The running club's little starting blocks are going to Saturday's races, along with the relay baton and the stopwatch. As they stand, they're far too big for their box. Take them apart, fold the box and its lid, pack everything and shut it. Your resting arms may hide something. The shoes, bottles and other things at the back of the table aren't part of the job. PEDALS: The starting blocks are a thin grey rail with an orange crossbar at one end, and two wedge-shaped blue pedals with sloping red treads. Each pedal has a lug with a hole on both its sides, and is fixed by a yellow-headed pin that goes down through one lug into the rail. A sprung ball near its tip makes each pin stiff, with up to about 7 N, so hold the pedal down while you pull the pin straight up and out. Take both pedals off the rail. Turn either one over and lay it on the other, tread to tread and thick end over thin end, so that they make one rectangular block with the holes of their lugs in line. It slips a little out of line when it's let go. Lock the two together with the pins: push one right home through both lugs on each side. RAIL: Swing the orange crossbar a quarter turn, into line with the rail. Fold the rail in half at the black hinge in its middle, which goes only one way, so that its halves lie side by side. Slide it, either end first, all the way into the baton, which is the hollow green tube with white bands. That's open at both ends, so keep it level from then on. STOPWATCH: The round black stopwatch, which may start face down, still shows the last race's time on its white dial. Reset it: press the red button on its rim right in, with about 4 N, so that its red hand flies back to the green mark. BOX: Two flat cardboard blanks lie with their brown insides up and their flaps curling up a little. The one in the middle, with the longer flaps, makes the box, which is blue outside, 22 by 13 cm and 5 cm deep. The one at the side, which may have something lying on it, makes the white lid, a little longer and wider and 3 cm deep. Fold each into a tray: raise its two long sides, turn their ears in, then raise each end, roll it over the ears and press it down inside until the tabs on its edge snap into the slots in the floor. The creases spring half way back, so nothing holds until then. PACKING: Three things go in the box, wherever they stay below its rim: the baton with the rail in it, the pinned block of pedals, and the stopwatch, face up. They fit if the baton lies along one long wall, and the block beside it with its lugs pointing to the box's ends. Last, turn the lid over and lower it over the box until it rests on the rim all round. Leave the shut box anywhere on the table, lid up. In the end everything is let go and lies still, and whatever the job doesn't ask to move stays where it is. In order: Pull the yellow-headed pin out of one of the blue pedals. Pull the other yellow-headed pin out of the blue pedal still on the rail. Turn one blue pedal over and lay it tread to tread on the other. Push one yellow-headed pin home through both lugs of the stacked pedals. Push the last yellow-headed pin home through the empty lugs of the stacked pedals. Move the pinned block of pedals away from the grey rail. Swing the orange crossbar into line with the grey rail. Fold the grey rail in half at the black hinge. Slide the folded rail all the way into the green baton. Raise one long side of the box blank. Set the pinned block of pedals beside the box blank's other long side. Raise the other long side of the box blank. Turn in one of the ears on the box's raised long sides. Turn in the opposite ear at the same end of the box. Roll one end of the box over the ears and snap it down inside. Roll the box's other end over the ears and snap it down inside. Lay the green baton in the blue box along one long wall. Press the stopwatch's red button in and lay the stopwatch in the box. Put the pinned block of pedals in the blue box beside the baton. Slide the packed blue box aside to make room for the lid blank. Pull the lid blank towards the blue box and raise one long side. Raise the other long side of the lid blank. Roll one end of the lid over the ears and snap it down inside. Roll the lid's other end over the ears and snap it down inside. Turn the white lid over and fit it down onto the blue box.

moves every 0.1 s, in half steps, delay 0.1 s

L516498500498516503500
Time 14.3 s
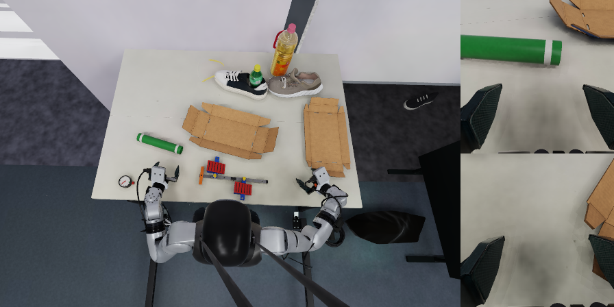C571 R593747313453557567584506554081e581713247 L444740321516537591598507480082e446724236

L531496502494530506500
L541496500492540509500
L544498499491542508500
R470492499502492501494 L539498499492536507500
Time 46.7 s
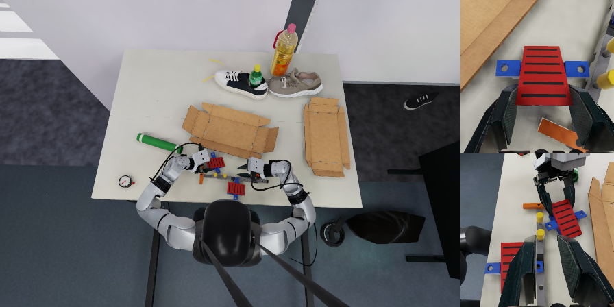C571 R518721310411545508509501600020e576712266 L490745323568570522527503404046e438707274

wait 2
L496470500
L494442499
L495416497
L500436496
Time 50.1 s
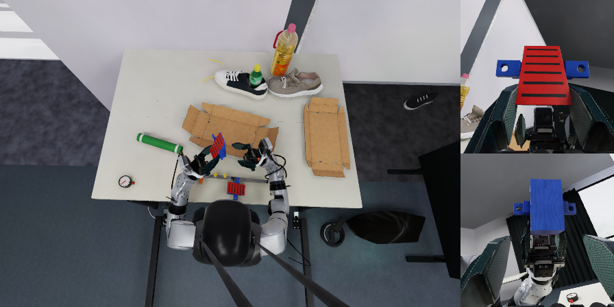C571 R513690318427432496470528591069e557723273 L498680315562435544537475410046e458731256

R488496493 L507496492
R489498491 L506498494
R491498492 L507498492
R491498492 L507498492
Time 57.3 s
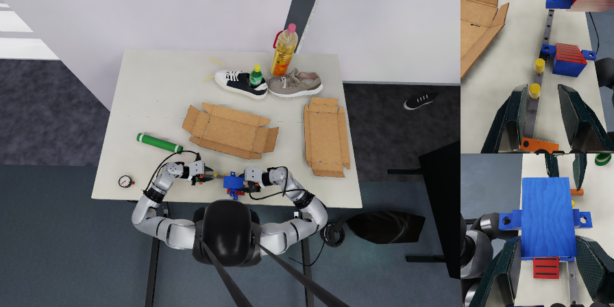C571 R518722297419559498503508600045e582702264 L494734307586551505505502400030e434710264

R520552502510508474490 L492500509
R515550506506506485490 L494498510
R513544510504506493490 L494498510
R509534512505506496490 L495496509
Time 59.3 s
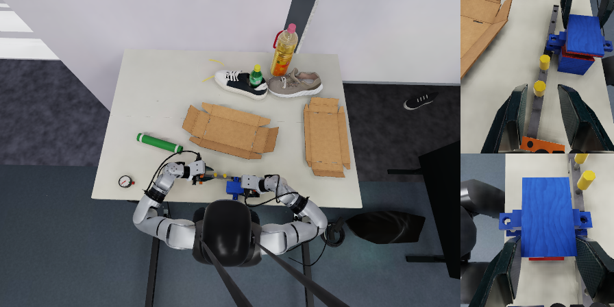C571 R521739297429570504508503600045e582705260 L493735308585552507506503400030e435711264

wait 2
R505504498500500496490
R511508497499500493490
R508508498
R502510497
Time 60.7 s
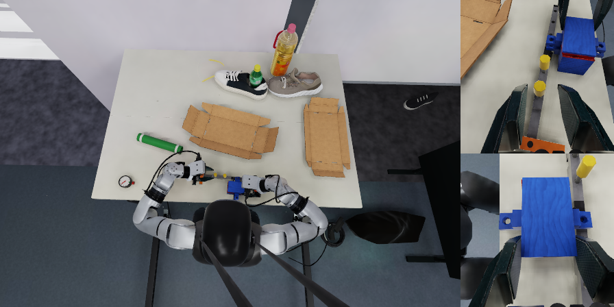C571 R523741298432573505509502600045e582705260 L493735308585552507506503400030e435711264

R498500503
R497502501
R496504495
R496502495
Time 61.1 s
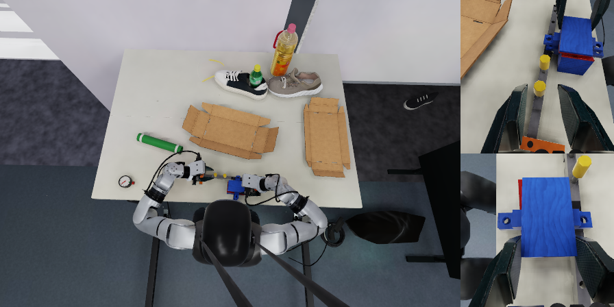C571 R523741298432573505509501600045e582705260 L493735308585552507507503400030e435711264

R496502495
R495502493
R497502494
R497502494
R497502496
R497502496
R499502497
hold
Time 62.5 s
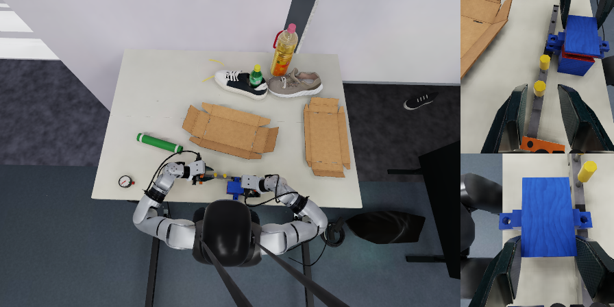C571 R523740297432573504508503600045e582705261 L493735308585552507507503400030e435711264

R502496505
R501494507
R502494505
R502496505
R502496505
R502496505
R500496504
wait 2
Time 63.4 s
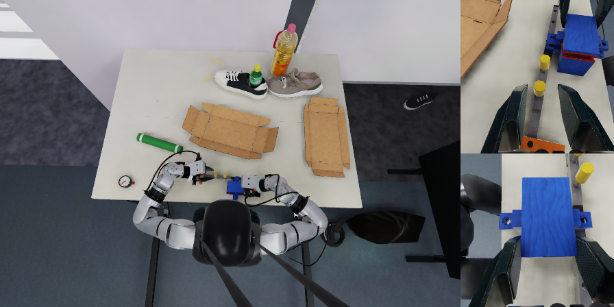C571 R523740297431573505509502600045e582705261 L493735308585552507507503400030e435711264

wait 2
R497500498501500503490
R492502493
R492506493
R493510496
R497510498
R498508499
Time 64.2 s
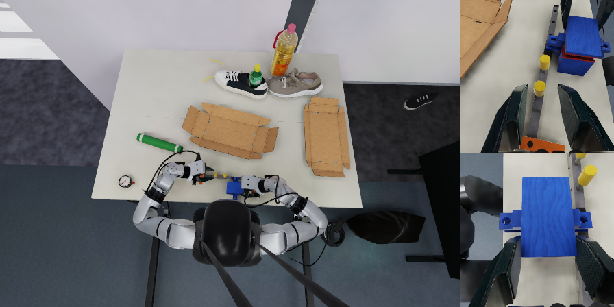C571 R522740297431572504508502600045e582706260 L493735308585552507507503400030e435711264

R500504500
R499504502
hold
R499504502
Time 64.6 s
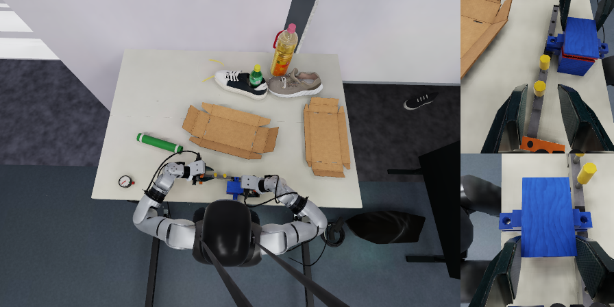C571 R522741297431572505509502600045e582706260 L493735308585552507507503400030e435711264

R498502503
R498502503
R497502498
R496504495
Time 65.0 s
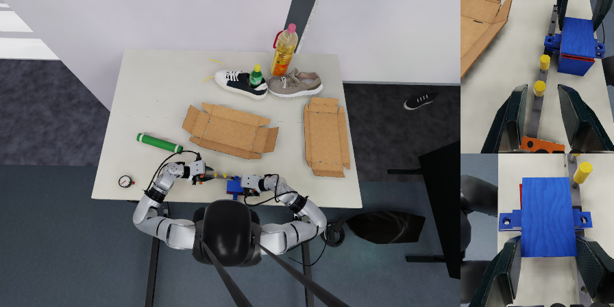C571 R522741298431572505509501600045e582706261 L493735308585552507507503400030e435711264

R496504495
R497504496
R497504496
R497504496
R497504496
R498504495
R500504496
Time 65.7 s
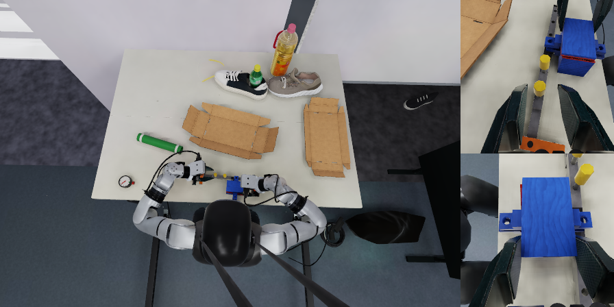C571 R522741298430572505508501600045e582706261 L493735308585552507507503400030e435711264

R500502496
R500490496499500502490
R500480496
R502484497
R499490502
R500496504
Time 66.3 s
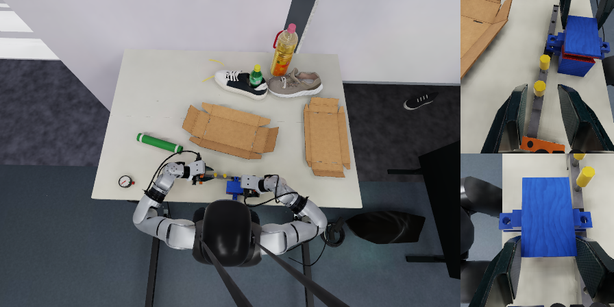C571 R522740297430572505509502600045e582706260 L493735308585552507507503400030e435711264

R500496504
R500496504
R501496503
R501496503
R501496503
R503496504
R501498503
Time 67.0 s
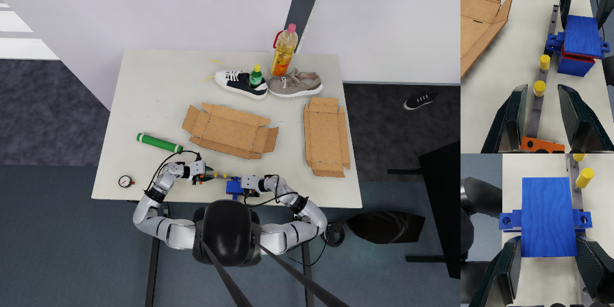C571 R522740297430571505508501600045e582706260 L493735308585552507507503400030e435711264

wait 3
R499502497
R498504495498498499490
R498508495
R498514495
R499512497
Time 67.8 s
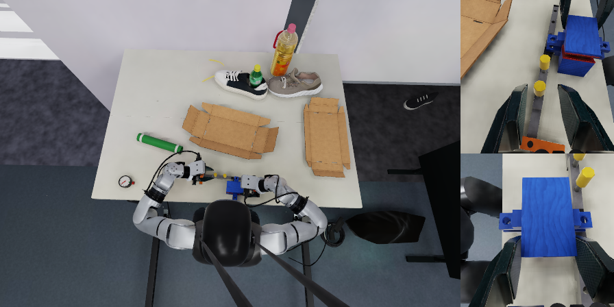C571 R522740297430571505508502600045e582706260 L493735308585552507507503400030e435711264

R498508499
hold
R497502501
R499502502
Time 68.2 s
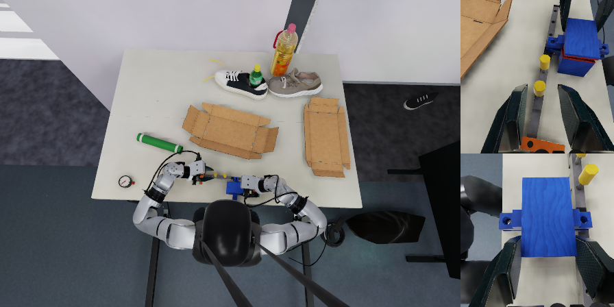C571 R522741297430571504508502600045e582706260 L493735308585552507507503400030e435711264

R500502504
R500502504
R498502503
R498504499
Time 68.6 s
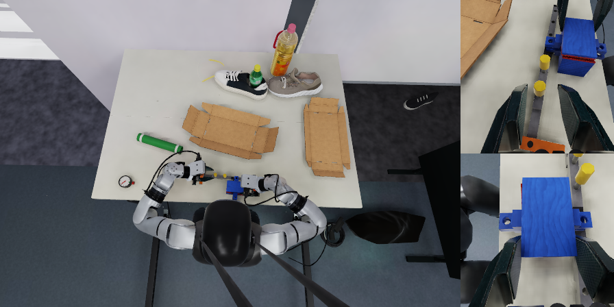C571 R522741298430571504508502600045e582706261 L493735308585552507507503400030e435711264

R497504496
R497504496
R497504496
R497504496
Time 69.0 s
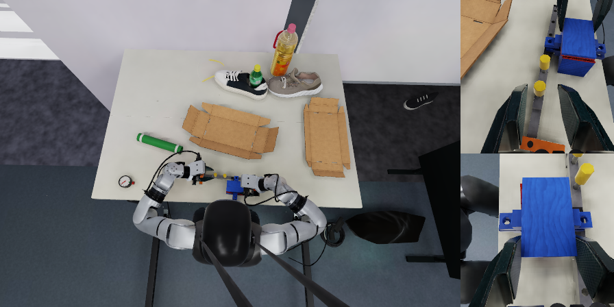C571 R522741298430571504508502600045e582706261 L493735308585552507507503400030e435711264

R497504496
R497504496
R498504495
R498504495
R500502496
R499502497
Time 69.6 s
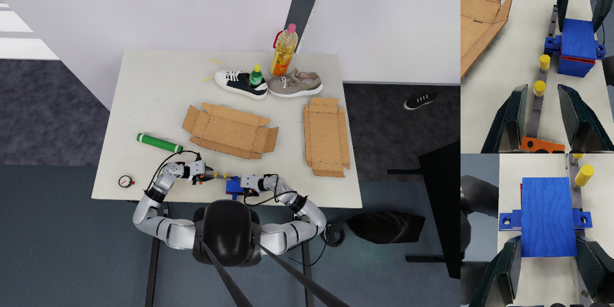C571 R521741298430571505508501600045e582706261 L493735308585552507507503400030e435711264

R501502498
R500490496
R500478496
R500484496
R499488506
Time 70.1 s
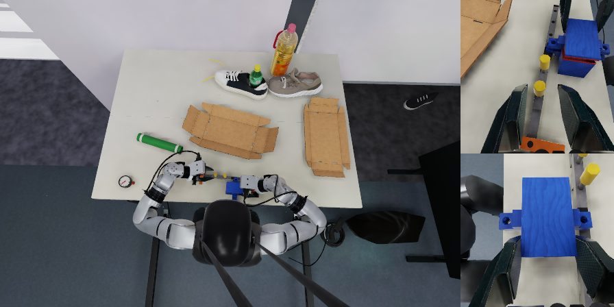C571 R521741297431572503508503600045e582706261 L493735308585552507507503400030e435711264

R501494507
R502494508
R501494507
R500494509
R501494510
R501494507
R502494505
R500496504
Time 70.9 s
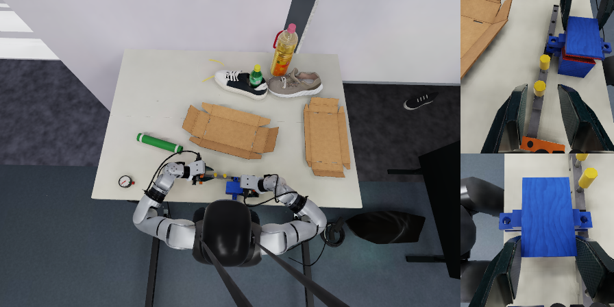C571 R521740297430572503508503600045e582706261 L493735308585552507507503400030e435711264

hold
hold
hold
hold
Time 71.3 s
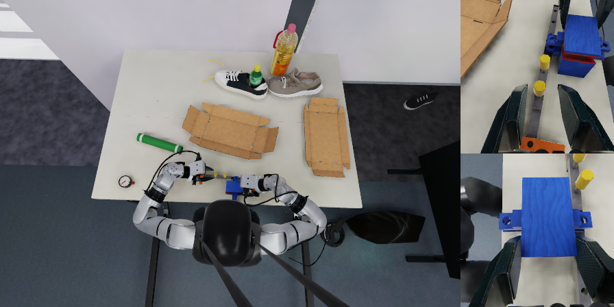C571 R521739297430572504508502600045e582706261 L493735308585552507507503400030e435711264

R499506497
R499510497
R499510497
R500508500
R500508500
R501508498
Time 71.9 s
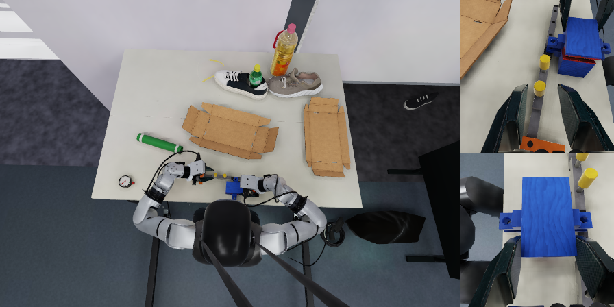C571 R521740297430571503507502600045e582706261 L493735308585552507507503400030e435711264

R501508498
R500506500
R502506501
R500504500
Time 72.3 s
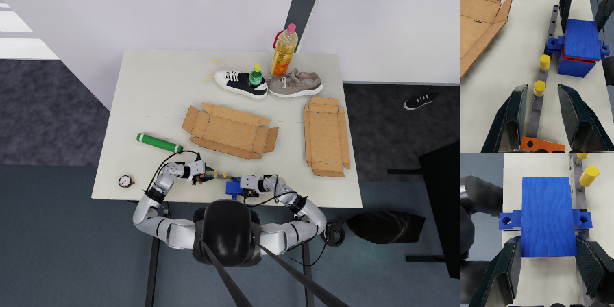C571 R521741297430571503507502600045e582706261 L493735308585552507507503400030e435711264

hold
hold
hold
R500504500503502499490
hold
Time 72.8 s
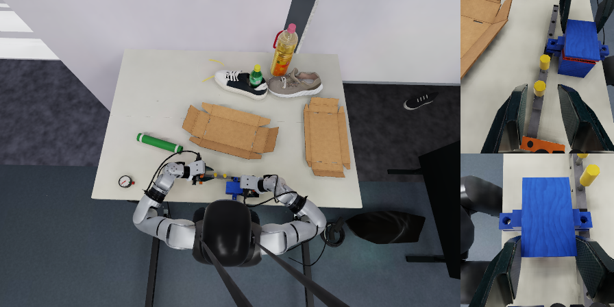C571 R521741297430571504508502600045e582706261 L493735308585552507507503400030e435711264

hold
R500500500500502500490
R500502500
hold
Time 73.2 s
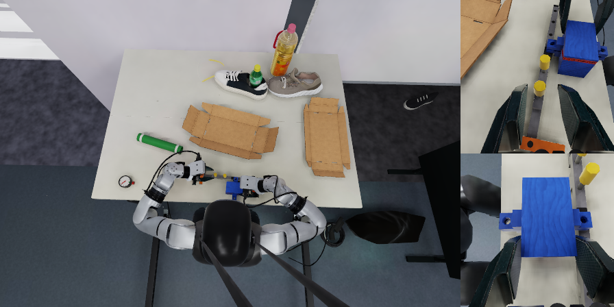C571 R521742297430572505508501600045e582707260 L493735308585552507507503400030e435711264

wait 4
L504508500
R497500501 L510514503
L511518504500502500500
R497498501 L511518504
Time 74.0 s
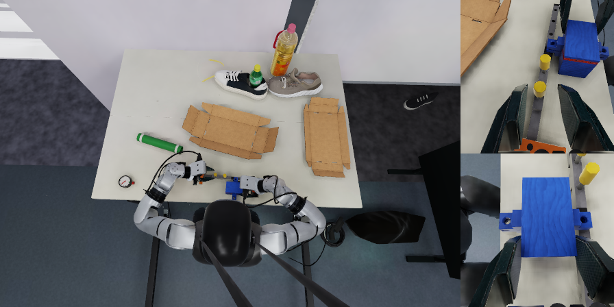C571 R521742297430571505509501600045e582707260 L494736308585552507506503400030e435711264

L508516502
L506514501
L508514502
L509514500
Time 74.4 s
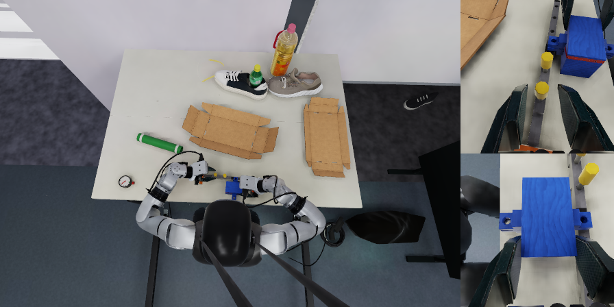C571 R521742297431572506509501600045e581707261 L495739309585552506506503400030e437713265

L507510499
L503504499
hold
hold
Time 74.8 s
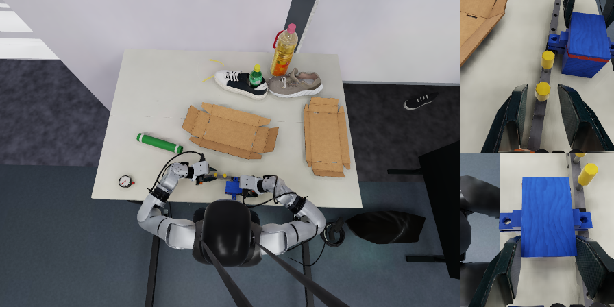C571 R521742297431572506509501600045e581707261 L496740309585552506506503400030e437714265

L503502499500500500470
L503502499500500500470
L501502498500500500484
L501500498500500500487
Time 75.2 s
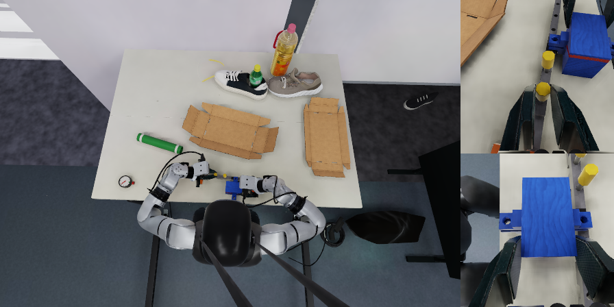C571 R521742297431572506509501600045e581707261 L496740309585552506506503400014e437714265

L501500498500502500487
L500500500500502500487
hold
hold
hold
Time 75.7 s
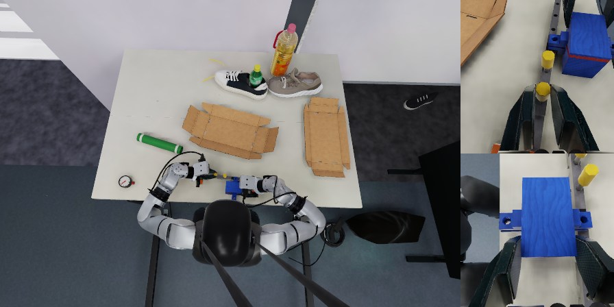C571 R521742297431572506509501600045e581707261 L496740309585552506505503400014e437714265

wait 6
L500490500
L500478500
L500464500502498501490
L503450499
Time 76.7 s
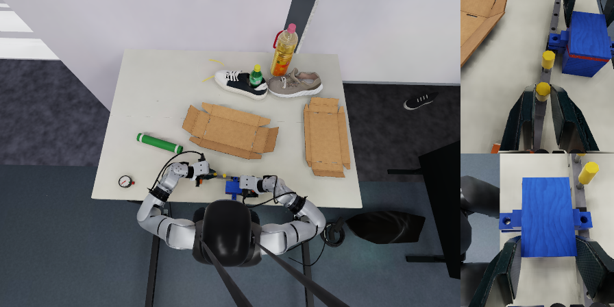C571 R521742297430572506509501600045e581707261 L496739309584554506505503400014e437713265

L505436496
L507426492
L519448467
L533474441
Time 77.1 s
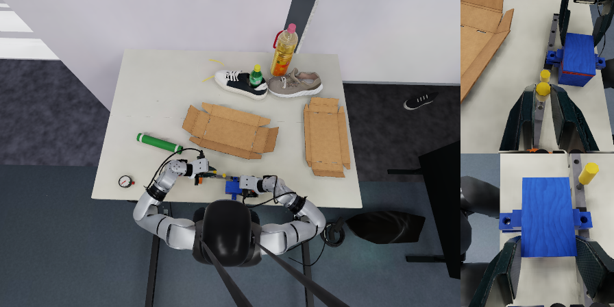C571 R521742297430572506509501600045e581707261 L496729309584554508506505400014e435709266

L532492442
L532492442
L535496437
L532498440
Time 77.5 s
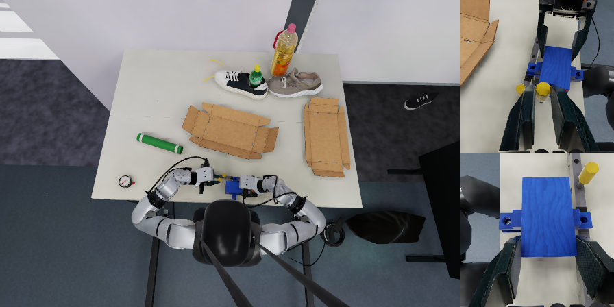C571 R521742297431572506509501600045e581707261 L502727299584553508506505400014e434710264

L533500441497500498490
L532502442
L533502441
L518504460
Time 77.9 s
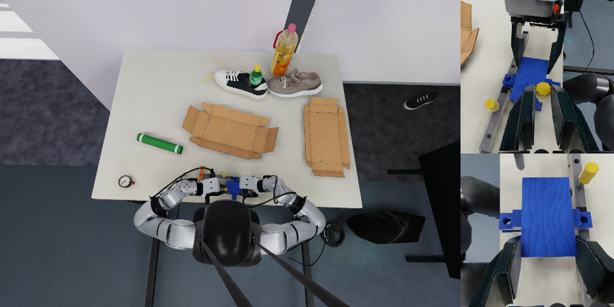C571 R521742297431572506509501600045e581707261 L508726290585552509507505400014e436712262

L521512475
L524516486
L528518486
L522518489
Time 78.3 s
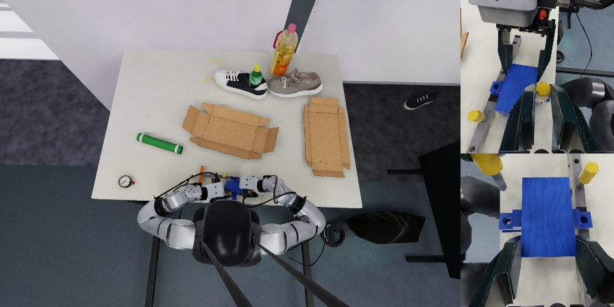C571 R521742297431572506509501600045e581707261 L512727286585552508507505400014e437714264

L516516493e503498511
L510518494e495492504
L508520493
L509518492
